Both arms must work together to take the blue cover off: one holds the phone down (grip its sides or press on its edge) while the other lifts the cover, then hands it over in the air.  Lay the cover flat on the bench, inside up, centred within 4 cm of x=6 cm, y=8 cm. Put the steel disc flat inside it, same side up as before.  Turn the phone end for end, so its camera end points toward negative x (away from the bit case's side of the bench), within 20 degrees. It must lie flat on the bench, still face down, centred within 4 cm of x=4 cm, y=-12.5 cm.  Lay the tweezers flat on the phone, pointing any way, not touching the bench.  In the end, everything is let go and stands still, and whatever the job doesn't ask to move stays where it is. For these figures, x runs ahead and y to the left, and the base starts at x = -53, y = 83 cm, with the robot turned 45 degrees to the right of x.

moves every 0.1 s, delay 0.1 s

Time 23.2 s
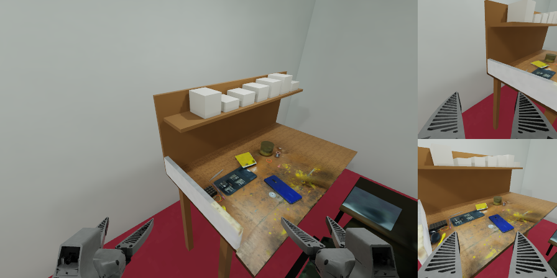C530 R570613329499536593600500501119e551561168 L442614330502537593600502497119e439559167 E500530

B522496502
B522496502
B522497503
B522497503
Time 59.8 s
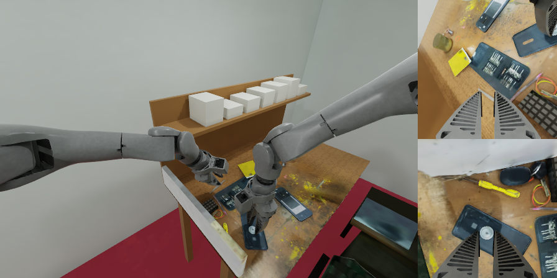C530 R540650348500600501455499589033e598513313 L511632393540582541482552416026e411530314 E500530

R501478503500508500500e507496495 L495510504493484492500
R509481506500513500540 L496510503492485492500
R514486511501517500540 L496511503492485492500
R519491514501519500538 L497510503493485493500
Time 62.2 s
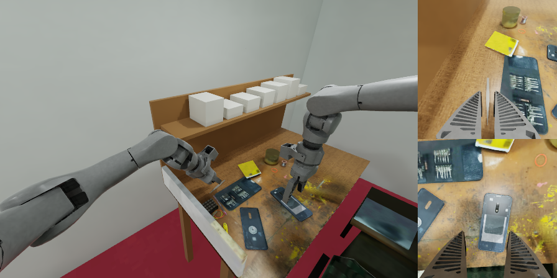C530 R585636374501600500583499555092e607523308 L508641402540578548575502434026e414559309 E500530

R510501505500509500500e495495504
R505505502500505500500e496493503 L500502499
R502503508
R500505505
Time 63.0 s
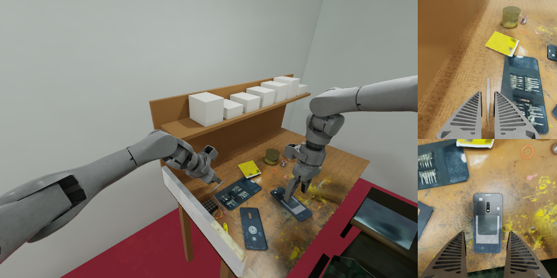C530 R589640375501600500589500546092e606523309 L507641402540578548575502434026e414557309 E500530

R497501505 L500503498
R497503503 L500503498
R499505501
R500505499
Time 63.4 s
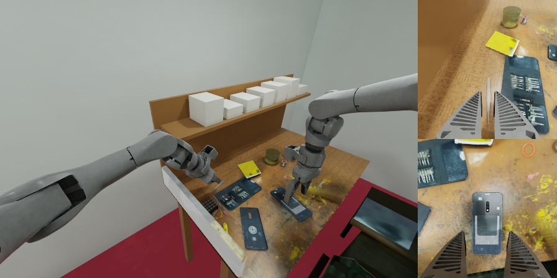C530 R589641376501600500589499546092e605522310 L507641402540578548575502434026e414557309 E500530

R500503499
R500502499
R500503498
R500503498
R500503498
R499502499
hold
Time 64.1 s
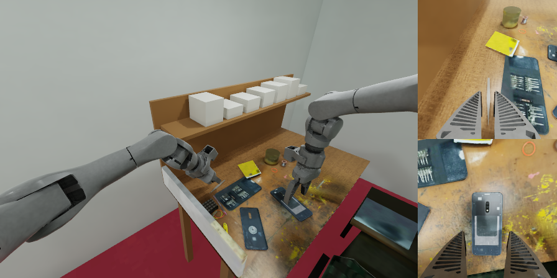C530 R589641376501600500589499546092e605522310 L507641402540578548575502434026e414556309 E500530

hold
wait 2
R499503502 L502504502
R499507503 L503507503
R498508504 L503509504
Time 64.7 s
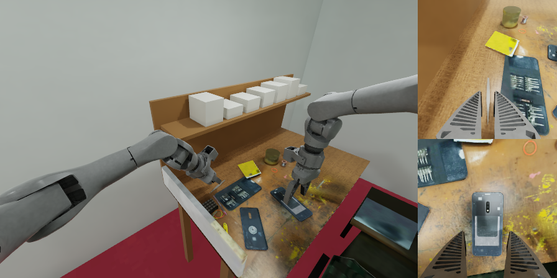C530 R589642376501600500589499546092e604523310 L508642402540578547575502434026e414556310 E500530

R498508504 L503509504
R499508504 L503509504
R499508505 L503509505
R499508505 L503509505
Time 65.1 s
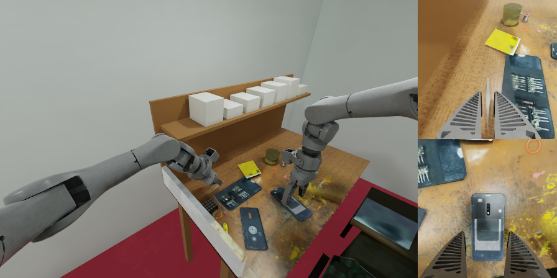C530 R588646377501600500589500546092e603525311 L509646404540578547575502434026e416557310 E500530

R498508505e492501505 L503509504
R499505504e494499504 L502506503
R498502505 L501505501
R499502504 L500505501
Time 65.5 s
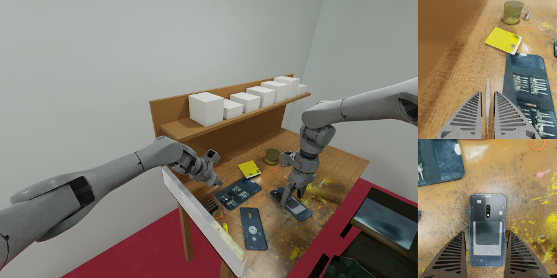C530 R588649378501600500589499546092e601526313 L510648405540578548575502434026e418558311 E500530

R500504502 L500505501
R500503501 L499505500
R500503501 L499505499
R500504500 L499506499
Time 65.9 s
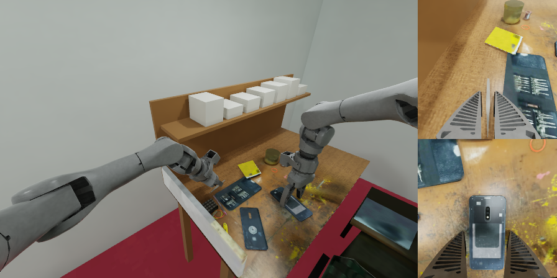C530 R588650379501600500589499546092e601527313 L510649405540578548575502434026e418558311 E500530

R500504500 L499505500
R500504501 L499505500
R500502501 L499504500
L500503499
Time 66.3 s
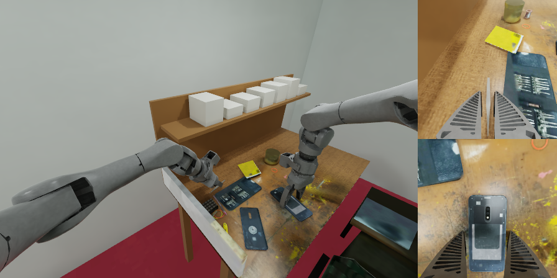C530 R588651378501600500589499546092e601528313 L510650405540578548575502434026e418558311 E500530

L500503499
L499502499
L499502500
hold
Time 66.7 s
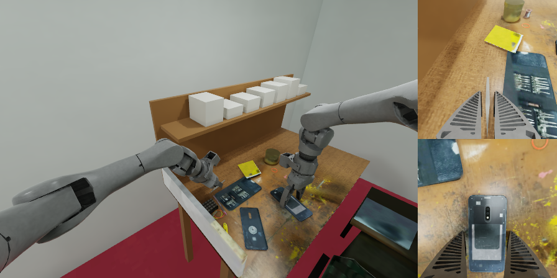C530 R588651378501600500589499546092e601528313 L510650405540578548575502434026e418559311 E500530

hold
R500500501500501500460 L499501500500500500474
R500500501500501500460 L499501500500500500474
R499500500500500500460 L500501500500500500491
R499500500500500500460
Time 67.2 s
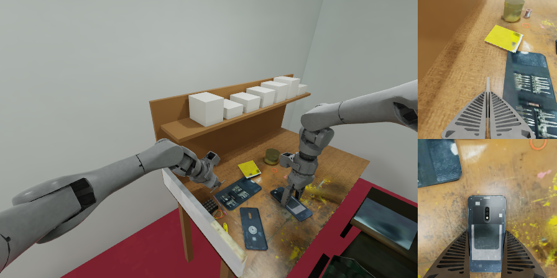C530 R588651379501600500589499545075e601528313 L510650405540578548575502434005e418559311 E500530

R499500500500500500460
hold
R499496499 L500496500
R499492499 L500492500
R500486501 L500486500
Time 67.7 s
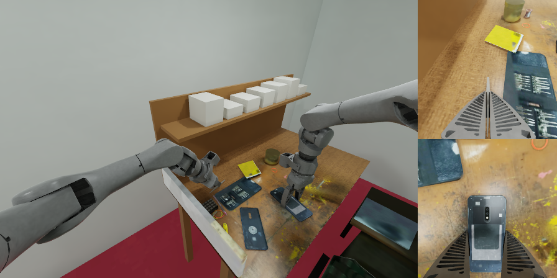C530 R588651378501600500589499546075e601527313 L510650405540578548575502434005e418558311 E500530

R501482502 L501482500
R501487502 L501487501
R501494501 L501494500
R501498501 L500498499
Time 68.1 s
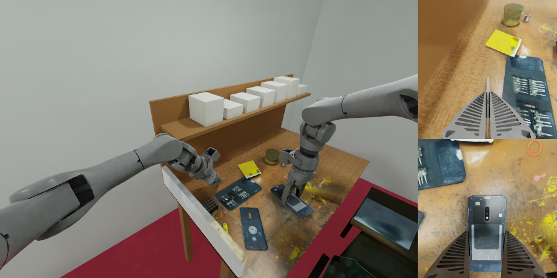C530 R587646379501600500589499546075e601525312 L510646405540578548575502434005e417557311 E500530

R501498501 L501498499
R502498501 L501498500
R501498501 L501498500
hold
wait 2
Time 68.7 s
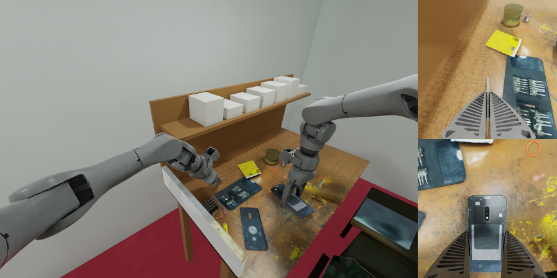C530 R588646379501600500589499546075e601524312 L510645405540578548575502434005e417557311 E500530

hold
R496501498500496500490 L505498495
R492501495500492500490 L508495491
R490501494500486500490 L510496488
R490501494500482500490 L509497487
R493501498500472500490 L510498487
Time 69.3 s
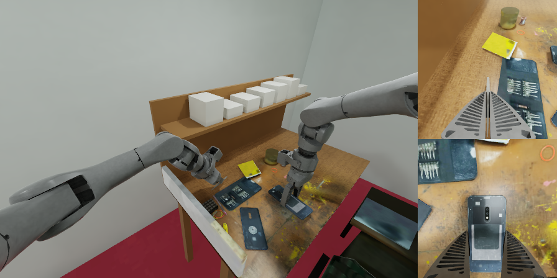C530 R584646376501600500582499557075e602522312 L513642402540578548575502434004e417558311 E500530

R498500500500463500490 L510499488
R497499501500459500490 L510500489500502500496
R495498502500459501490 L511501490500504500496
R494499501500459501490e509496493 L510502491500504501496e502494504
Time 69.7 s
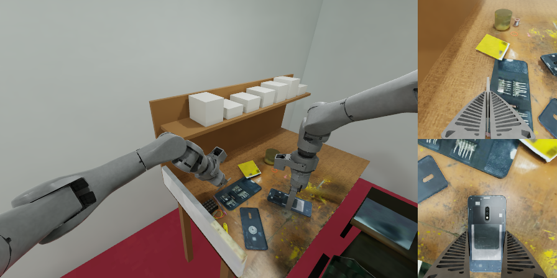C530 R585646376501600500544499590075e604518310 L517641398541578547574502433004e418559311 E500530

R495499500500459501490e510500493 L509501493500504501496
R496501498500459501490 L510497497501504500496
R498501498500459500490 L511498497501504500496
R497500498499459500490 L511499495500504500496
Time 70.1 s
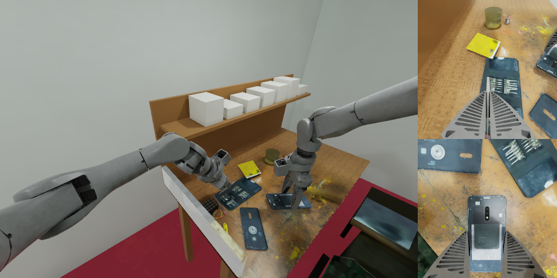C530 R584646377501600501488499599075e607516308 L521642394543579544570502428004e419557312 E500530

R499500498499459500490 L512499495500505499496
R500501498499459500490e503510500 L510500495501505500496
R499503496499459500490e501514501 L510500496501504500496
R500505494498460501490 L511499495501504500496
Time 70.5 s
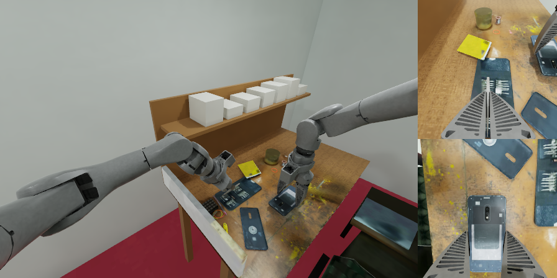C530 R583645378501600502435499576075e607517308 L525642391546579541565502424004e420556313 E500530

R499505494498460500490 L512499495500505500496
R498503495499459500490 L512499495500505500496
R497503495498459500490 L510499497501504500496
R499503494498460499490 L510501496501504500496
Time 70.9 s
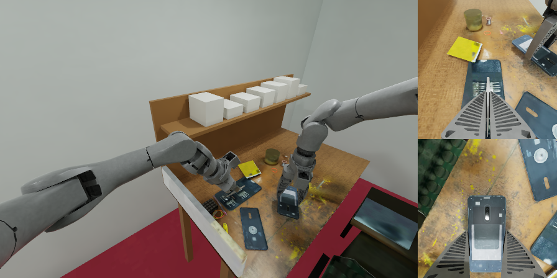C530 R583645378499600503404499528075e605521310 L530641388549579538559502420004e422555314 E500530

R499503494498460499490 L511500495500504500496
R499503494498460500490e494507504 L512499495500504499496
R499503494498459499490e498503502 L510500497501504500496
R500505492498466499490 L509501497501504500496
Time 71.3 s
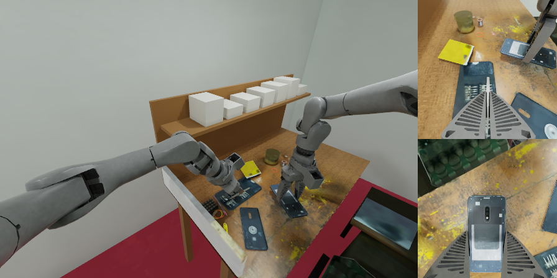C530 R583645379499600502403500475075e601522313 L535641385551579535554501416004e423554315 E500530

R499504493498476500490 L509500498501504500496
R499502498500485500490 L506500499
R502504500500491499490 L503500501
R502505499500493499490 L501501502
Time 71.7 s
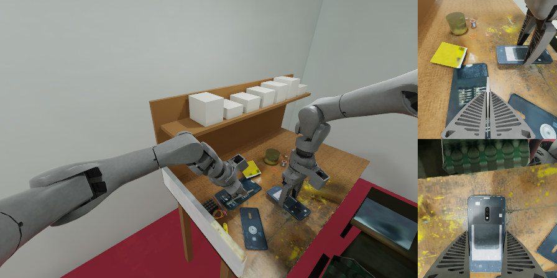C530 R582647377499600500415499447075e601522312 L538641384553579533550502414004e425553316 E500530

R502507499500494499490 L500501502
R501506498499496500490 L499501502
R502506499 L499501502
R503507499 L499501502e500495502
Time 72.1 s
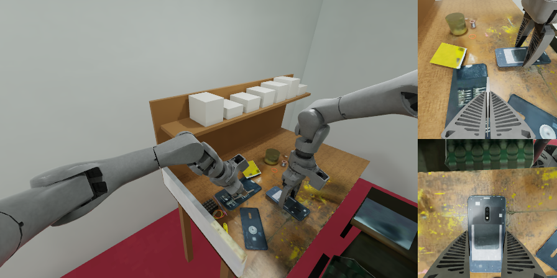C530 R582648377498600500419499442075e601522312 L538641384553578533550502414004e425553316 E500530

R503506498 L499501502e500495502
R504504498 L498499504
R504504498
R503504498
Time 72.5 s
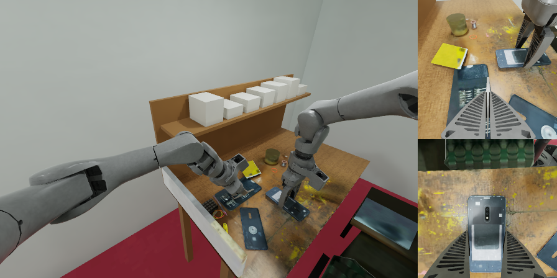C530 R582649377498600500419499442075e601522313 L538641384553578533551503414004e425552316 E500530

R502502499
R502501500
hold
hold
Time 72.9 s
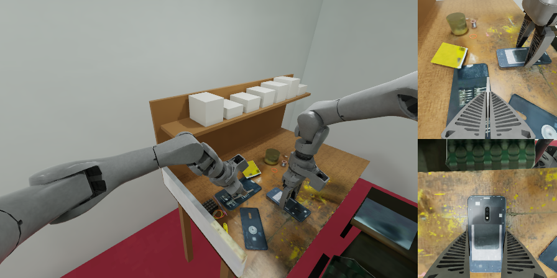C530 R583649377499600500419499441075e601523313 L538642384553578533551503414004e425552316 E500530

hold
R500503500
R500505500
R499505500
R499504500
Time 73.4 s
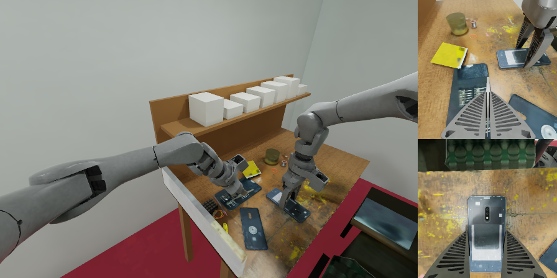C530 R583650376499600500419499441075e600523313 L538642384553578533551502414004e425552316 E500530

R499502500
hold
R499499501501500500521
R499498501501500500521
